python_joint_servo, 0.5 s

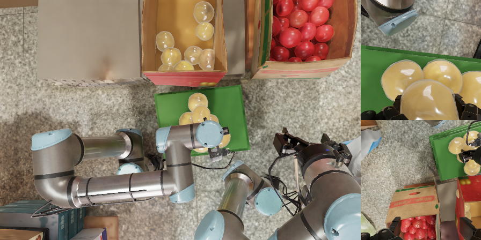R joints 59 -114 48 -49 -77 -28, 261 -226 514, 46 -1 -89, 0 100 -1, 87. L joints 16 -109 106 -87 -90 -97, 227 -8 121, 0 0 -100, -40 92 0, 75. Camera 212 4 1205, 5 10 -99, 16 -98 -9
right.servo_j([1.027, -1.987, 0.844, -0.849, -1.343, -0.492])
right.gripper.move(0.087)
left.servo_j([0.282, -1.899, 1.843, -1.516, -1.569, -1.700])
left.gripper.move(0.075)

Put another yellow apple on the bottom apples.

right.gripper.move(0.088)
left.servo_j([0.282, -1.898, 1.826, -1.501, -1.569, -1.700])
left.gripper.move(0.086)
